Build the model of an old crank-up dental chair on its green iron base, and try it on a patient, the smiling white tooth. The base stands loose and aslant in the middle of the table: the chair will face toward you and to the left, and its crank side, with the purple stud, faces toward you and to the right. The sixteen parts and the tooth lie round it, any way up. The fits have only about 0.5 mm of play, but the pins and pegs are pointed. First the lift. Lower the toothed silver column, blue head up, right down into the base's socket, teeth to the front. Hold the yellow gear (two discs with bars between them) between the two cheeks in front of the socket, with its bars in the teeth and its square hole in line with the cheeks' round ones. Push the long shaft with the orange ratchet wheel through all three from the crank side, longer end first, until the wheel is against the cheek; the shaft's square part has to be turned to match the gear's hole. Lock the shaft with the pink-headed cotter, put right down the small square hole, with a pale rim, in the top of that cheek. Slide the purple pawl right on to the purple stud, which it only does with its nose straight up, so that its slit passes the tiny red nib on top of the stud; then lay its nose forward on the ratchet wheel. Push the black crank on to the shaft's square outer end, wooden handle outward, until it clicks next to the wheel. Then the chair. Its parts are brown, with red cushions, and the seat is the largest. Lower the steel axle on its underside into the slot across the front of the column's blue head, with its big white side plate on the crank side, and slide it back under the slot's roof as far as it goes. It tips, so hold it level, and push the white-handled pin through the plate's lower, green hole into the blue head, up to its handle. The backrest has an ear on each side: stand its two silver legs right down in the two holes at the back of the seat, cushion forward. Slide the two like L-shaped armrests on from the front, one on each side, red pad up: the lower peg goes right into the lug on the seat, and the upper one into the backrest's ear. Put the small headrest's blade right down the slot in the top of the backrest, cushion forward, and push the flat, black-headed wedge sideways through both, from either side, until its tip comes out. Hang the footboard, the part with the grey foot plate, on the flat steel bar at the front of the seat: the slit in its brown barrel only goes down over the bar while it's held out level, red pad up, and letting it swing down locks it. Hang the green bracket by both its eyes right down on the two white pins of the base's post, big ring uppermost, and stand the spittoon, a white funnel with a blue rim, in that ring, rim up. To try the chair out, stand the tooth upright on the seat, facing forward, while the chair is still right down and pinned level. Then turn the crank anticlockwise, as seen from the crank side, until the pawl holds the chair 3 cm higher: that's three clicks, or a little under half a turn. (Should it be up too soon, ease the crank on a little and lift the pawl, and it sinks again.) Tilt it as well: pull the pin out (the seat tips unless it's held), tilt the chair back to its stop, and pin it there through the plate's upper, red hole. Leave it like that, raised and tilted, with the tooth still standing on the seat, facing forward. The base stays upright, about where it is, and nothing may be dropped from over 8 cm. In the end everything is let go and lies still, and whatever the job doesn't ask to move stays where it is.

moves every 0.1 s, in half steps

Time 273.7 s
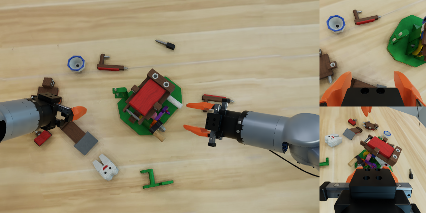C573 R513656292423555531486534407039 L446660297531585542408516536064

R499484494506490499500 L471514504490492503500
R501484494506490499500 L471514504490492503500
R501486494506490497500 L471514504487492504500
R500490498504494499500 L484510502492494503500
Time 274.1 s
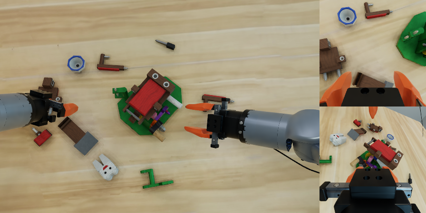C573 R513654291422556528494537407039 L441662298527588538406516530064

R501488496506494501500 L483512504494494501500
R501488494506490499500 L475516503492494503500
R501488492506490499500 L471518504489492505500
R501484494506490499500 L473518505489492505500
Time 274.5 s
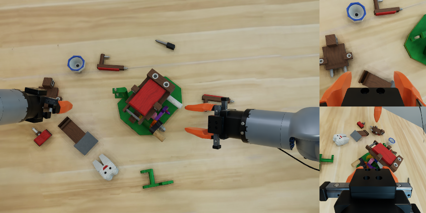C573 R512652289421556525500541409039 L437664300524591535404516524064

R501486492506490499500 L473518505489492505500
R501484496508490499500 L471518504489492505500
R501490494504492499500 L480514501492494503500
R501488496504494501500 L482516502492494503500
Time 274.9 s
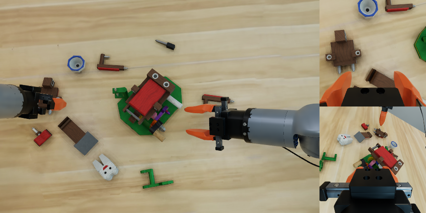C573 R512650288420556521507544411039 L432666301520593530403515519064

R501486494506492499500 L477518503491494505500
R501486492506490499500 L475522505489492507500
R499484492506490501500 L475522505489492507500
R501486494506490499500 L475522505489494507500
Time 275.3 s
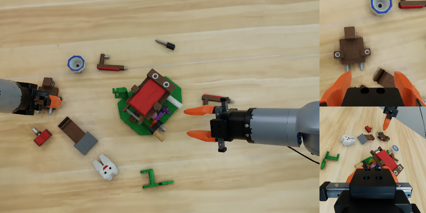C573 R512648286419556518514548413039 L427669302515596526402512513064

R501486494508490499500 L475520503489494507500
R501488496506492501500 L482516502491496505500
R499488494504492501500 L484520502491496505500
R499484492506490499500 L482526502489496507500
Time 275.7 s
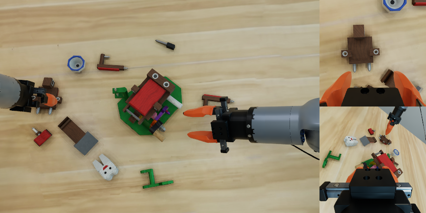C573 R512646285418556514520551417039 L424672303510597520401508509064

R499482490508488499500 L482528502489496509500
R499482492510486501500 L481526504489496509500
R499484492508486501500 L482528502489496507500
R501488496504494499500 L486520500493496505500
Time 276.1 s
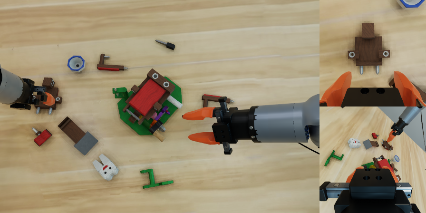C573 R512643283417555510528555422039 L420676304505599515400504506064

R499486492508490499500 L492522499494498503500
R498480484512482502500 L494528499494500503500
R498476484512480502500 L492532497494500503500
R499482492508488501500 L492524497
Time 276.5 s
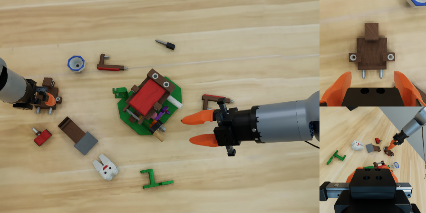C573 R511640280416555504537561430039 L419680305503599512400502506064

R497480492508486501500 L495514495
R498478484512478502500 L497508496
R496478485514480502500 L499506496
R496480485512480503500 L499506496
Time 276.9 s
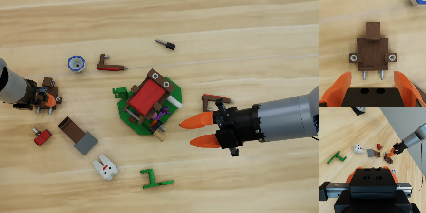C573 R510635277416554496545567441039 L419681305503599512400502506064

R494478483512478503500 L499504496
R498482488512480502500 L499504496
R499488494508488503500 L499504496
R497490496506490503500 L499502496
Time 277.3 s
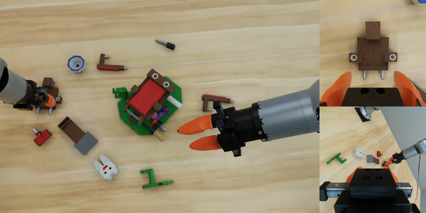C573 R509632274416553489551572452039 L419682305503599511400502506064

R495490489508484503500
R495488489510484503500
R497490492508486503500
R495490489507486505500
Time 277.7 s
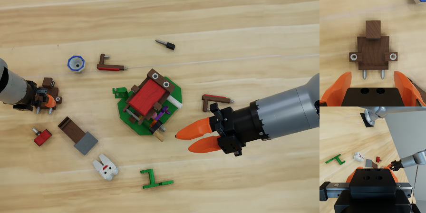C573 R508630272416551483554576463039 L419682304503599511400502506064

R495492491507486505500
R497492492506486503500
R497492496506488503500
R497494496506490503500
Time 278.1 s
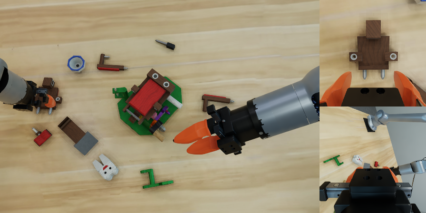C573 R507628270417550477555579472039 L419682304503599511400502506064

R499496496504494502500
R497496496504492502500
R495496493505488505500
R495496493505488505500
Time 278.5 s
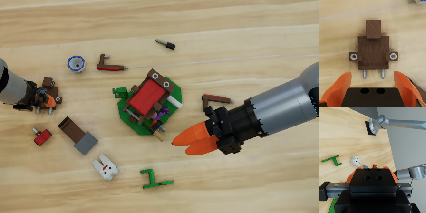C573 R507627269417549473555581479039 L419682304503599511400502506064

R495496493506488503500
R495496493504492502500
R493500493504494502500
R493500493506492503500
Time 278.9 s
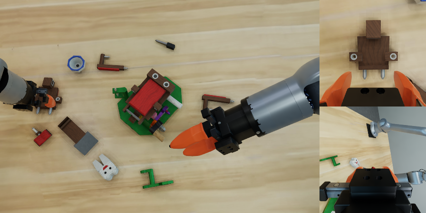C573 R506627268418549470554583485039 L419682304503599511400502506064

R493500493505492505500
R493500493504494502500
R497502494
R499500496
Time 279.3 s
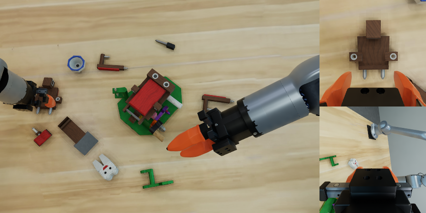C573 R505627267418548468553584489039 L419682304503599511400502506064

hold
hold
L502508500
L502514500
L502516500
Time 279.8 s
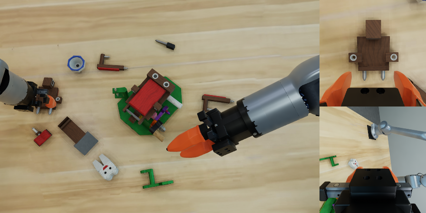C573 R504627267418548468554584489039 L419683304503599511400502506064

L502514500
L502510500
L502510500
L502512500
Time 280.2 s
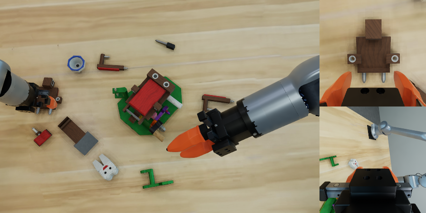C573 R504627267418548468554584489039 L419685304503599511400502506064

L502512500
L502512500
L502512502
L502510500
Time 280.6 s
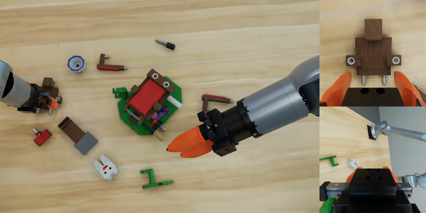C573 R504627267418548468554584489039 L419687305503599511400502506064

L502510500
L502510500
L502512500
L502512500
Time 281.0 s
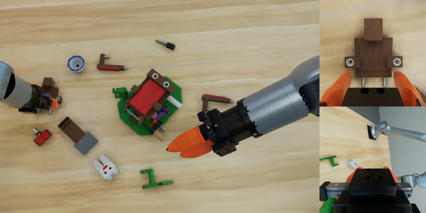C573 R504627267418548468554584489039 L419688305503599511400502506064

L502512500
L502510502
L502506500500498500475
L502502500500498500475
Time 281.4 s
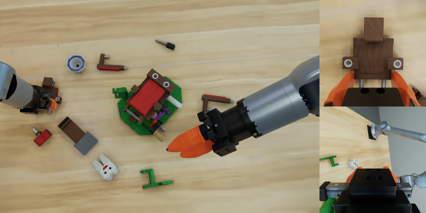C573 R504627267418548468554584489039 L419690305502599511400502505053

L502502500500500500487
L502502500500500500487
L502502500500500500487
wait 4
L500488500
L500476500
L501468504
